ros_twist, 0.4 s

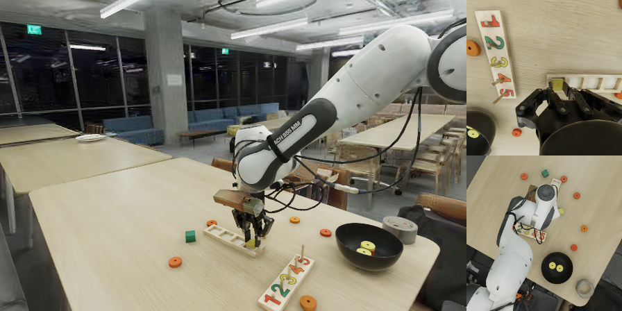R 648 38 37, -2 0 -100, 99 10 -2, 30. Camera 198 563 485, 68 -68 -26, -71 -70 -2

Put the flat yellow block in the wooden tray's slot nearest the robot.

twist: {linear: {x: 0.000, y: 0.001, z: 0.001}, angular: {x: 0.00, y: 0.01, z: 0.00}}
gripper: {position: 0.017}
